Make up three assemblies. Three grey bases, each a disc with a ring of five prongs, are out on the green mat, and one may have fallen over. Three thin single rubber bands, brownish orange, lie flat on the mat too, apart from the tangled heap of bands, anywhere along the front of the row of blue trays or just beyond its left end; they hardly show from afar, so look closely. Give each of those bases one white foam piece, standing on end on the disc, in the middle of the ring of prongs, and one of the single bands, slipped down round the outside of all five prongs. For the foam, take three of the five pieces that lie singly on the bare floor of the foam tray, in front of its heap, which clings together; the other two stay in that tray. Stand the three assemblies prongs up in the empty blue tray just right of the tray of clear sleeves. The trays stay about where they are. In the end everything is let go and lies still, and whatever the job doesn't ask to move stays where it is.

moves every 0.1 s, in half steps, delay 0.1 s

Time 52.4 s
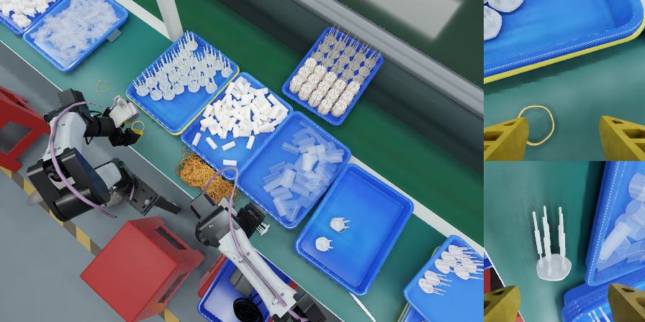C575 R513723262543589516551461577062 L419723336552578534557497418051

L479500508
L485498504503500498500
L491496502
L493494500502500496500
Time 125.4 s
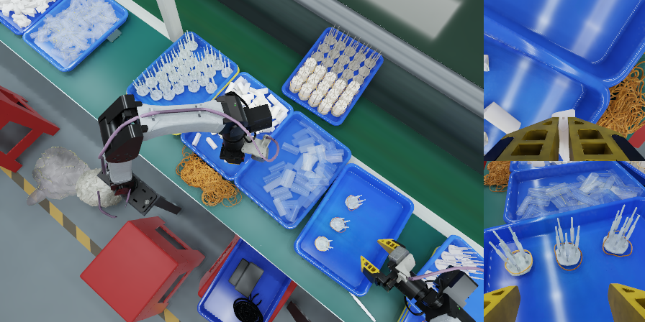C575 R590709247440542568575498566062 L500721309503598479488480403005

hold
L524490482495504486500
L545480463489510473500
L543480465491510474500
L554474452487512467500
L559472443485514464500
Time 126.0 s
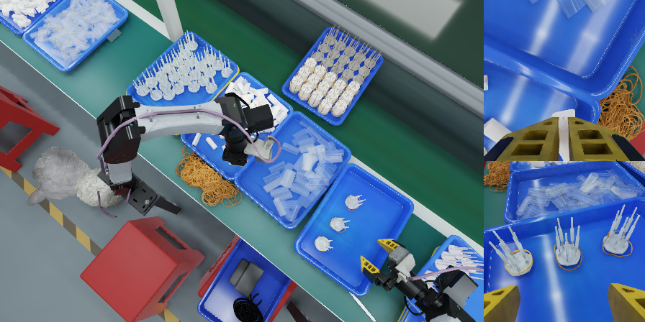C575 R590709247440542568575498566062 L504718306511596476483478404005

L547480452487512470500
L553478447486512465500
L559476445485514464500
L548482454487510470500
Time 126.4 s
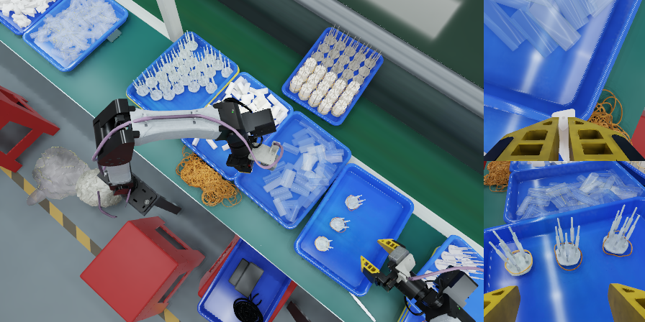C575 R590709247440542568575498566062 L511715299523592469474475407005

L556476448486512465500
L561472444485512461500
L552476453487510467500
L559470448485512464500
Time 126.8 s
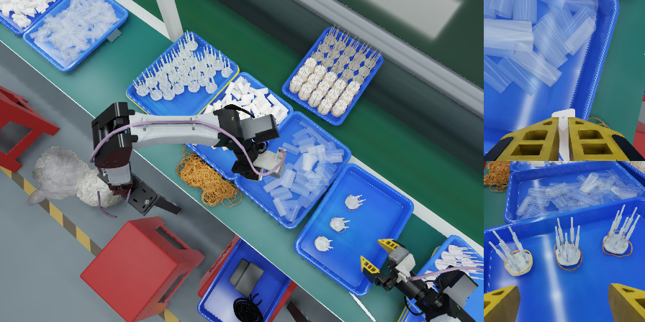C575 R590709247440542568575498566062 L517713293533587463466475409005

L565466443483512458500
L552474453485510466500
L557470447484510462500
L565462443481512459500
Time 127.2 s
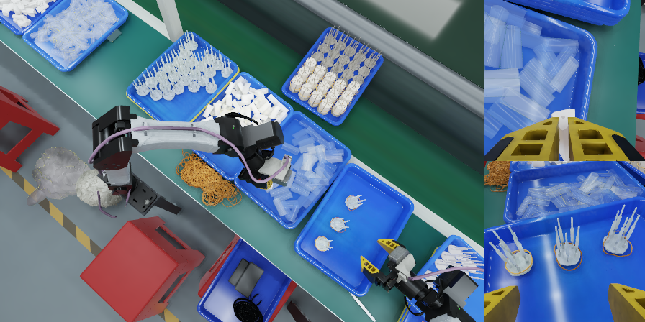C575 R590709247440542568575498566062 L525709286545577455456476414005

L555470453485510466500
L560468447484512462500
L565470443483512460500
L554482452486510468500
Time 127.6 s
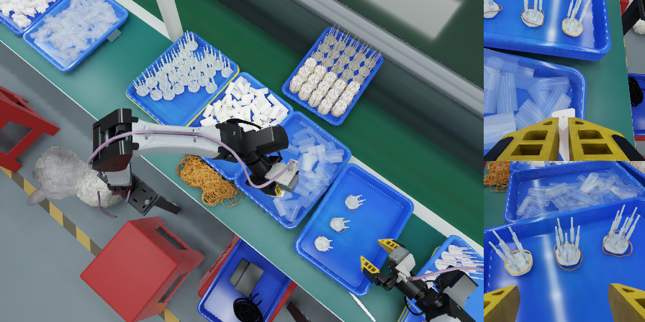C575 R590709247440542568575498566062 L533703279555566448447479418005

L557486447483512468500
L563490445481514464500
L552502453484510472500
L556498448484512469500
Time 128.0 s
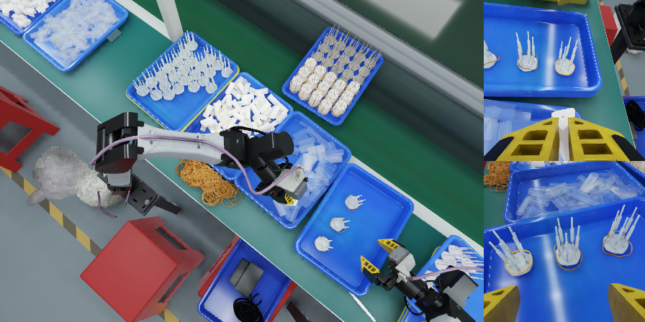C575 R590709247440542568575498566062 L540698273562552441439484422005

L559488443482514463500
L552490453484512469500
L559484448483514465500
L565470443483514460500
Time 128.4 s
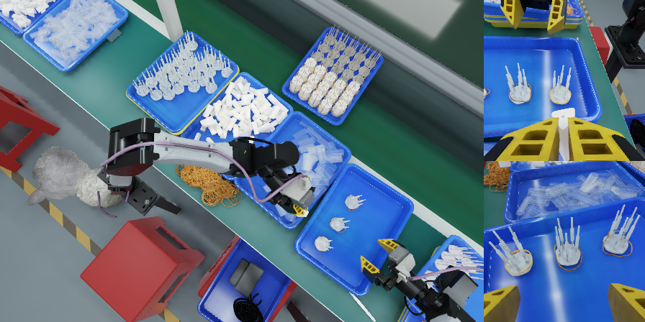C575 R590709247440542568575498566062 L547698266564540435433487427005

L558470454485512464500
L560476447486510465500
L559484445487510467500
L557490449488508471500
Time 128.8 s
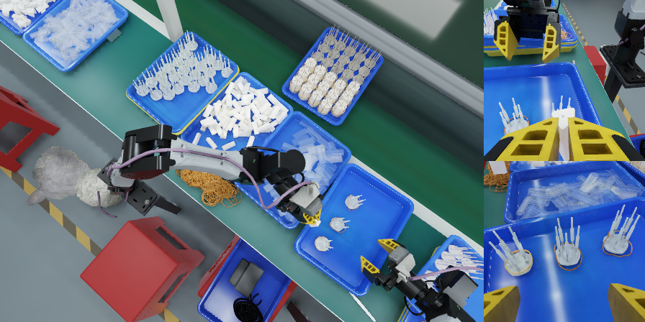C575 R590709247440542568575498566062 L554695259565527429428493431005

L548506454492506479500
L539514463493502488500
L537514469496500491500
L534518472497500492500
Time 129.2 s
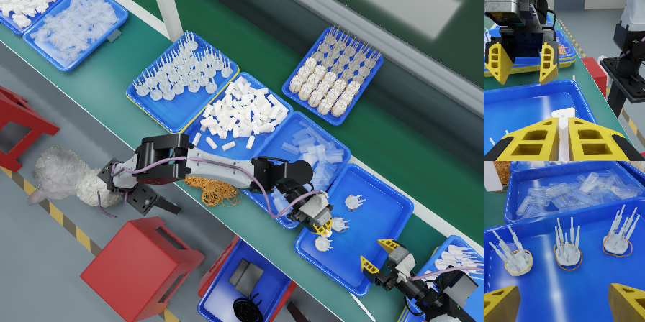C575 R590709247440542568575498566062 L560696253565520426425497434005

L530520477498498494500
L528524481496496495500
L528524484
L526524485
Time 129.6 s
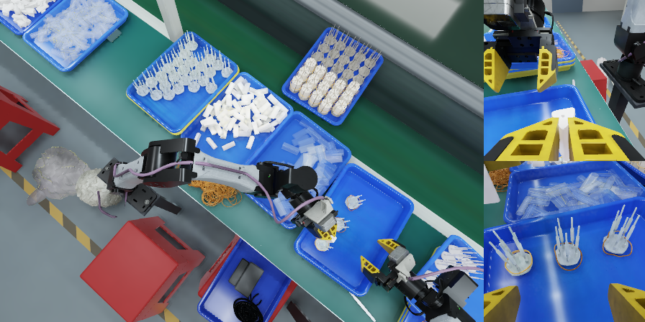C575 R590709247440542568575498566062 L563697250564519426425497434005

L528522484
L525520483
L520518487
L516518491
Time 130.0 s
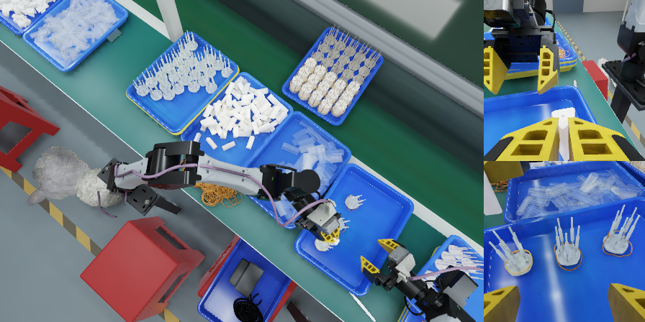C575 R590709247440542568575498566062 L565698249564518426425497434005

L515516494
L514516495
L512516493
L512516493
L511516494
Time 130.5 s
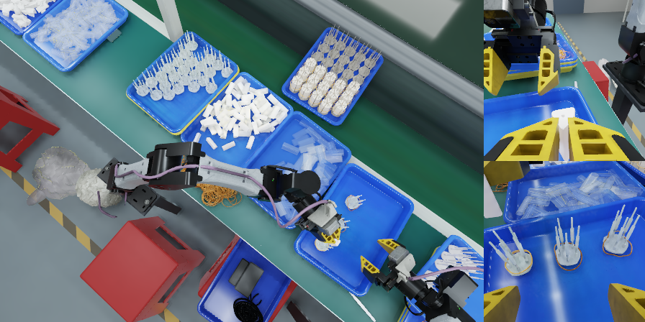C575 R590709247440542568575498566062 L566698248565518426425497434005

L508508497
L504498499
L503490500
L503490500
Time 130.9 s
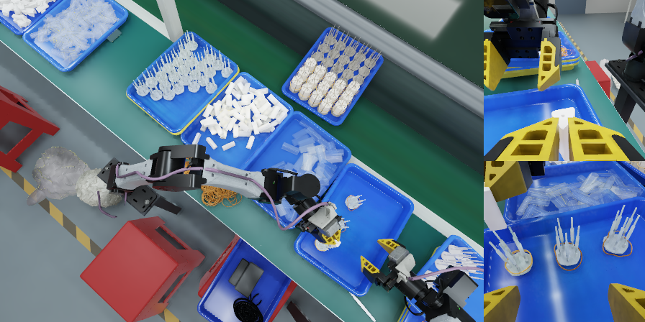C575 R590709247440542568575498566062 L567701248566517427426497433005

L500496500
hold
hold
hold
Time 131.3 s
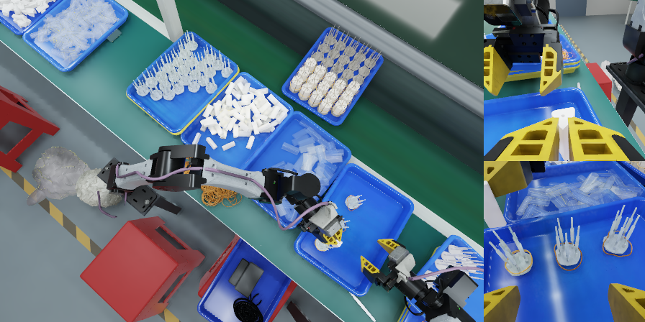C575 R590709247440542568575498566062 L567700248566516427426498433005

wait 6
L496510498
L493516498
L493526498
L493534498
L496538498
L496542498
L496548498
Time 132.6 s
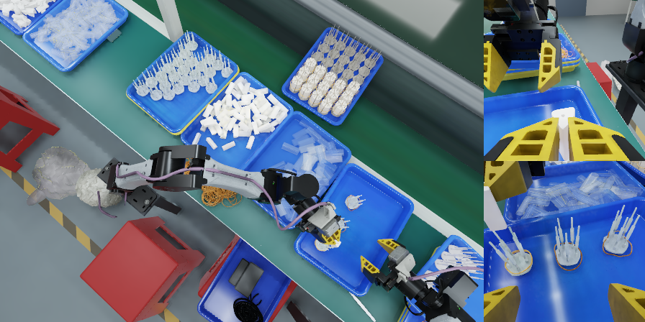C575 R590709247440542568575498566062 L567701248566516427426498433005

L496550498
L499544498
L498538497
L496536498
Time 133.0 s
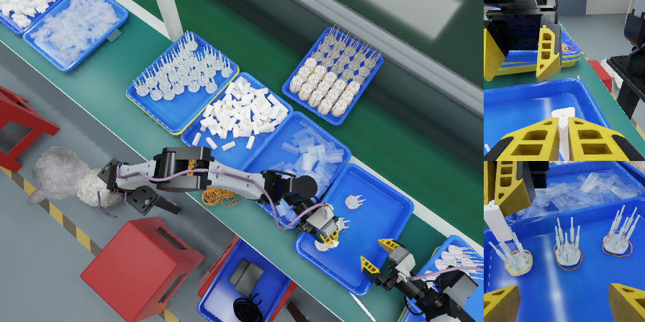C575 R590709247440542568575498566062 L567706248566516427426498433005

L496536498
L496534498
L496532498
L496528498
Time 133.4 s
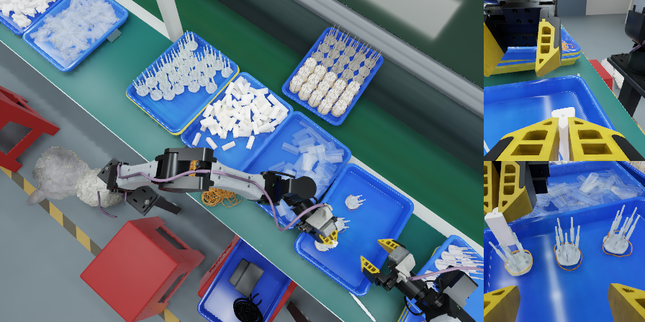C575 R590709247440542568575498566062 L567708247566516427426498433005

L496524498
L496522498
L496524498
L496522498
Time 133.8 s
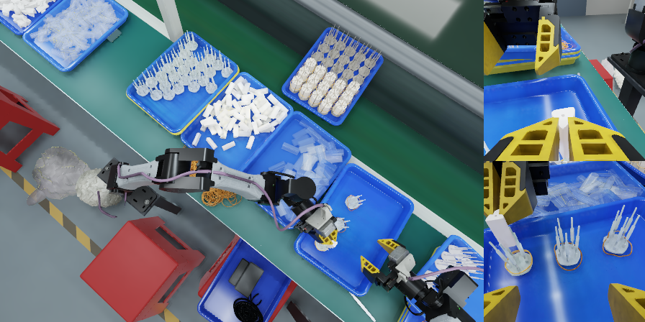C575 R590709247440542568575498566062 L567709247566516427426498433005

L497516500
L498506501
hold
L501494502
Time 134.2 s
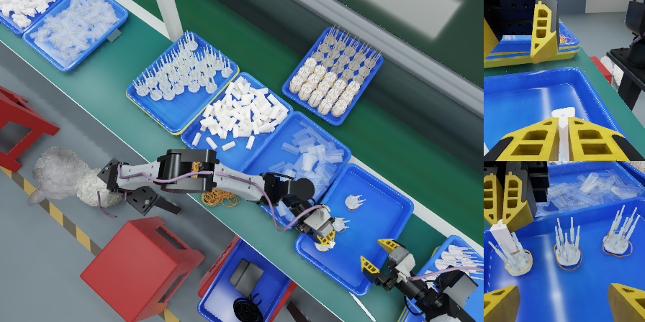C575 R590709247440542568575498566062 L566712247566517427426497433005

L501496502
hold
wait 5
L500494500500500500524
L500492500500500500524
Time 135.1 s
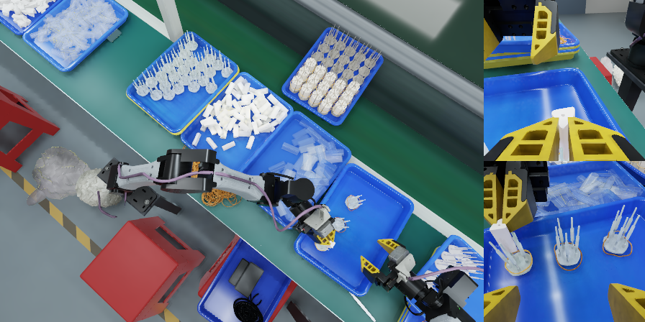C575 R590709247440542568575498566062 L566712247566517427426498433010

L500486500500500500513
L500478500
L484456519502498503500
L468434537503494508500
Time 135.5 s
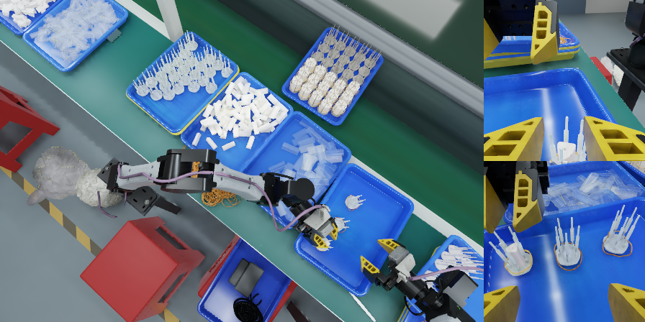C575 R590709247440542568575498566062 L566712247566517427426497433028

L451440555506486518500
L448448567510478523500
L450466576512472526500
L447490575514468532500
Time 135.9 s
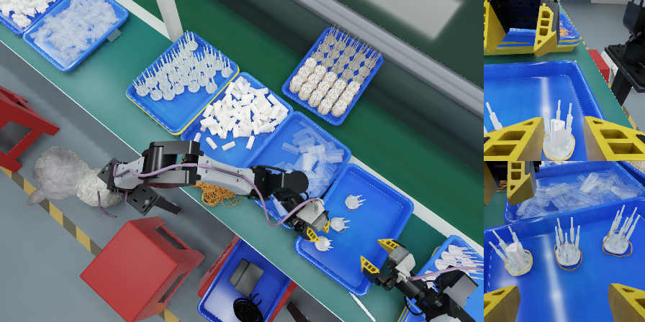C575 R590709247440542568575498566062 L559707253568525431430491429028

L443508573513468538500
L441512575515468539500
L441508577515468539500
L439506579515466539500
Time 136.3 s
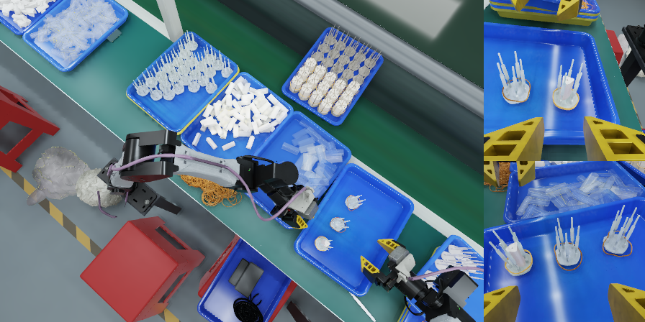C575 R590709247440542568575498566062 L551709262571542443444484419028

L436506578515466539500
L432510576513466540500
L430512576513466540500
L428514577513466543500
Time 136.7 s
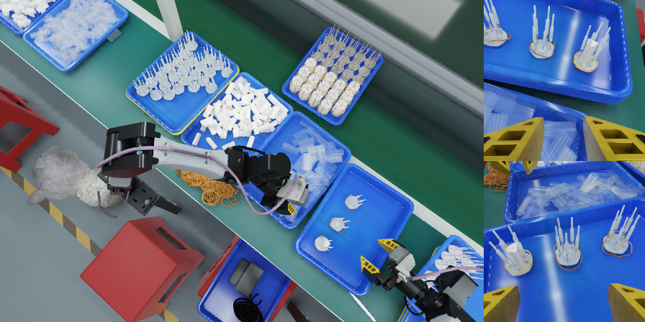C575 R590709247440542568575498566062 L543711273569559458460482410028

L425514577513464543500
L425514577513464543500
L424510575513464543500
L422508576513464543500
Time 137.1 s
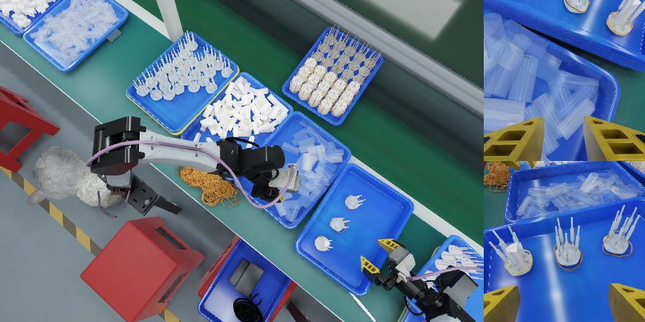C575 R590709247440542568575498566062 L534715283561574472478482404028

L422504576511464542500
L427496576512464539500
L428490574513464538500
L430486573513466538500
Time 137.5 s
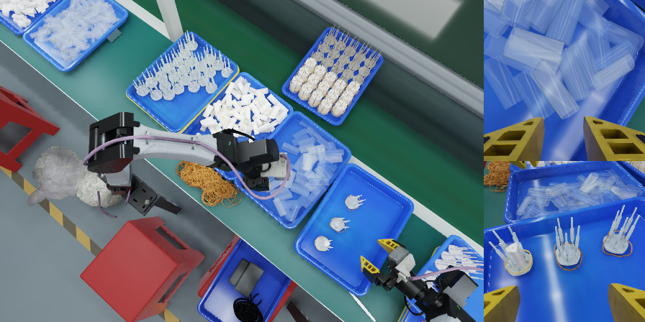C575 R590709247440542568575498566062 L525720292548586484496485401028

L427488573513466538500
L426490574515464539500
L422496572513464540500
L419500572513464543500
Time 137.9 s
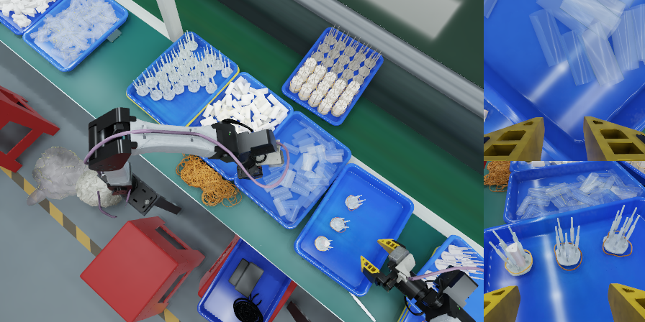C575 R590709247440542568575498566062 L516721303532595498515493401028

L418508570512464546500
L415516570512464549500
L415518564511468547500
L419514556510470543500
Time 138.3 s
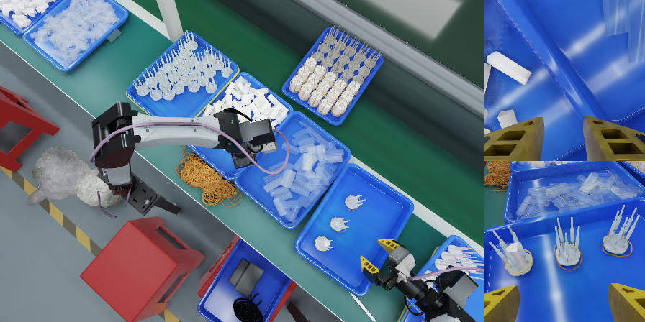C575 R590709247440542568575498566062 L507723313515599507531502405028

L429506549509474536500
L447500533508482527500
L455498527505484524500
L458496524505486524500
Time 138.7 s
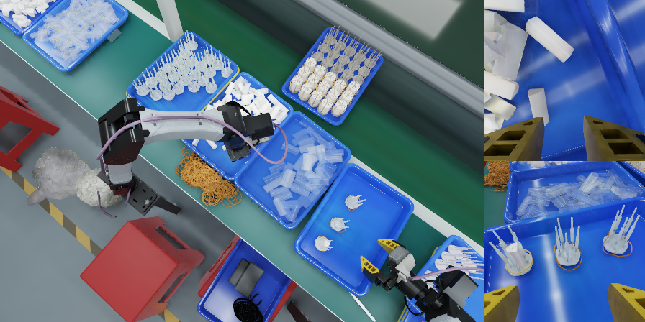C575 R590709247440542568575498566062 L501725320501599512540510409028

L459496526504486522500
L459498526504486522500
L460496523504488519500
L463496521504488519500
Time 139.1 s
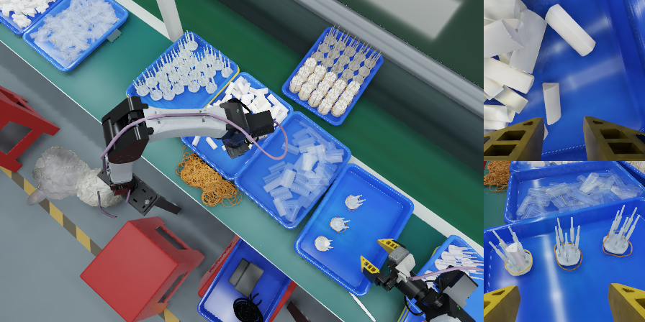C575 R590709247440542568575498566062 L499726323496599513543514411028

L462496519504488519500
L466496518503490518500
L468494514502492516500
L473492511501494514500
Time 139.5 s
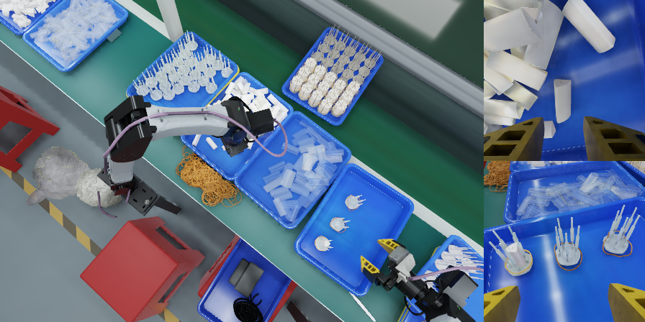C575 R590709247440542568575498566062 L496727325491598515546518413028

L476490508501494512500
L478492507501494512500
L475492507501494512500
L478494504500496510500
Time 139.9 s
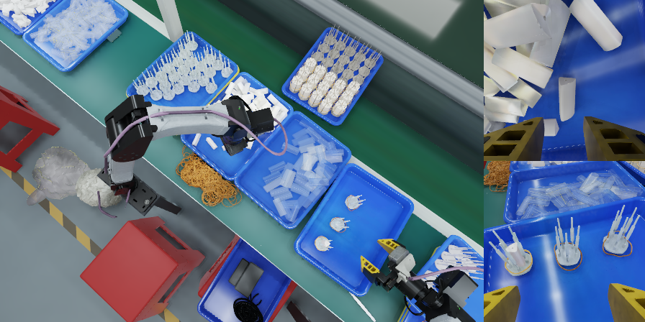C575 R590709247440542568575498566062 L495726326489598515547519414028

L484496502500498507500
L490498500
L497498500
hold
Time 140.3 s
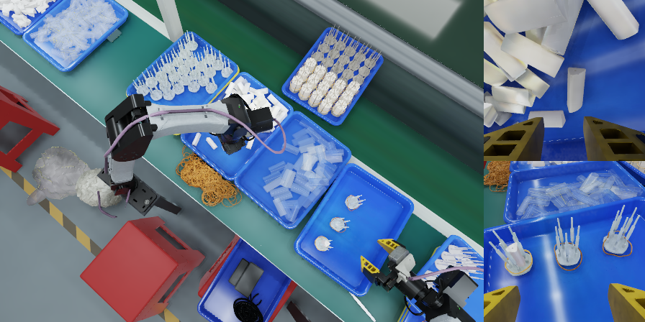C575 R590709247440542568575498566062 L493726326485598515547521414028

hold
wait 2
L512518503497500510500
L520532507495500516500
L523540507493502520500
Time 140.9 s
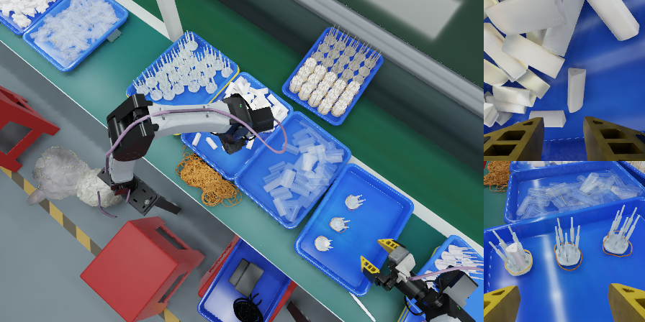C575 R590709247440542568575498566062 L494726327483597515547521414028

L506540501494502515500
L493528498496502511500
L492520496
L493524498
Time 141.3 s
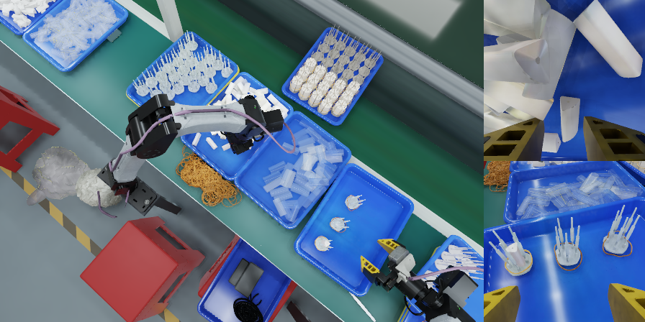C575 R590709247440542568575498566062 L497732328476596513546522414028

L496528498
L496530498
L496534498
L498536497
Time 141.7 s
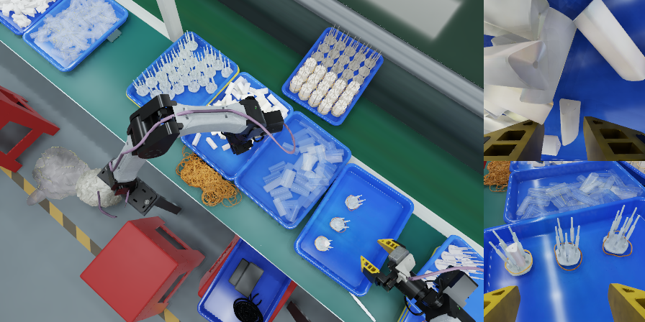C575 R590709247440542568575498566062 L497733328475596513545523414028

L500534497
L503528498
L505524496
L505522496
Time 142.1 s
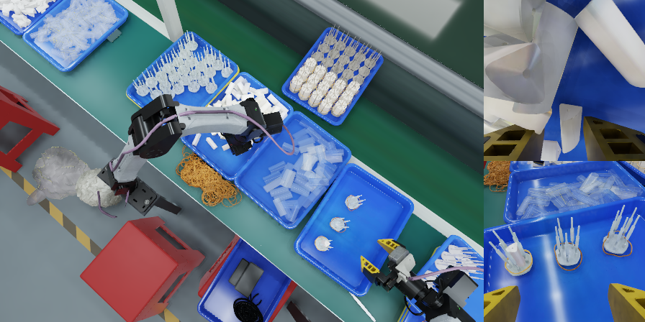C575 R590709247440542568575498566062 L496735328474596513545524414028

L505520496
L502520496
L502518496
L502514496
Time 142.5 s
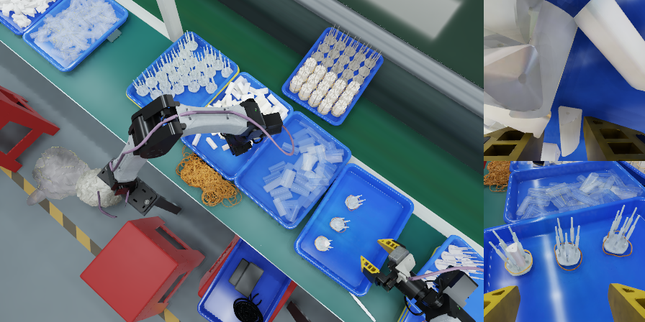C575 R590709247440542568575498566062 L496736328474596513545524414028

L502510496
L503508498
L503508498
L503506498
L503506498
L503506498
L503506498
L503506498
L503506498
L503506498
L503506498
L505508496499500498478
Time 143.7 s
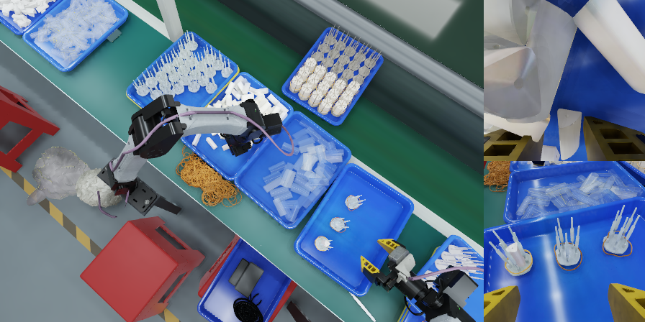C575 R590709247440542568575498566062 L496737328474596513545524414028

L507508492499500498478
L507508490498500497489
L513504488
L514502489
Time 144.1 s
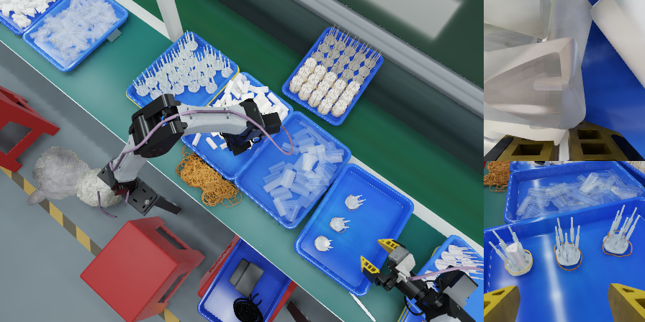C575 R590709247440542568575498566062 L494737329472595514545525414005

L513502488
L513502488
L513502488
L516460488501500484500
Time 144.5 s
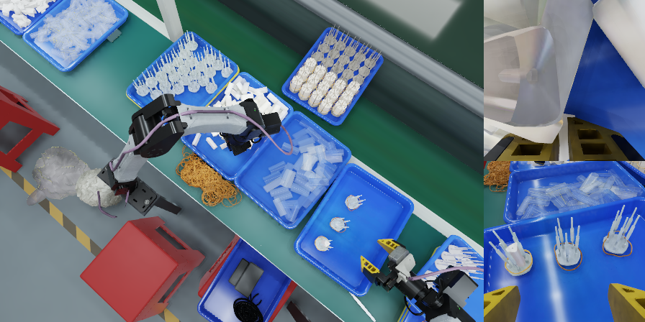C575 R590709247440542568575498566062 L494737329472595514545525414005

L516416488505500474500
L524392485503510460500
L531366481501518452500
L526384488501516462500
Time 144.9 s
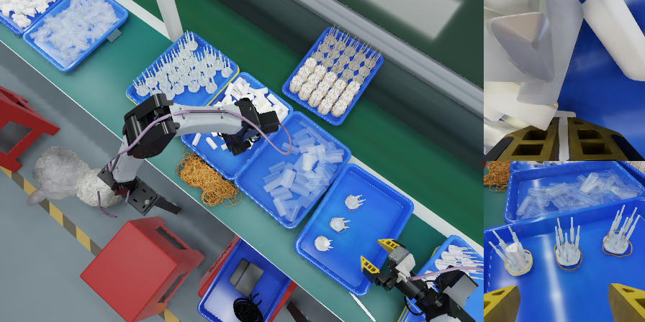C575 R590709247440542568575498566062 L496733327482598513546520413005

L513416490502512476500
L498454491501506492500
L491468492
L491466494
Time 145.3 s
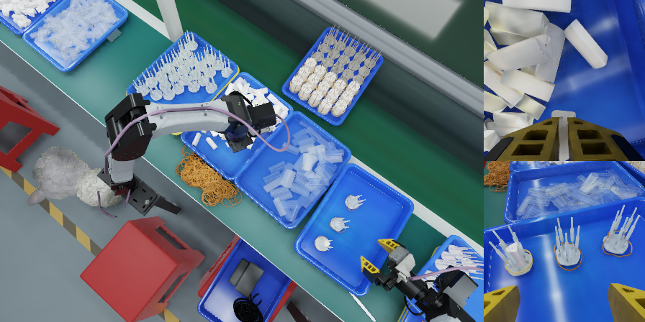C575 R590709247440542568575498566062 L500725327496599513544514411005

L491464494
L491464494
L492468496
L497474500
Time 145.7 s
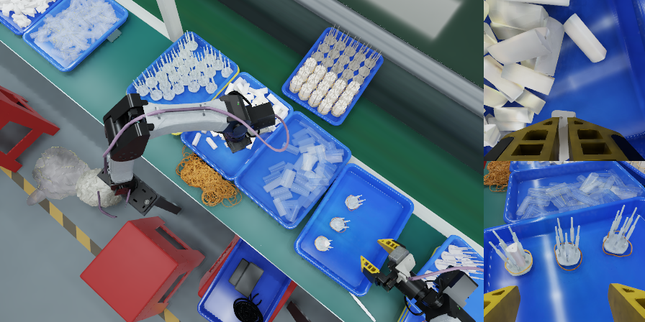C575 R590709247440542568575498566062 L499723326496599513543513411005

L500486503
L502496503
L504500505
L505500504
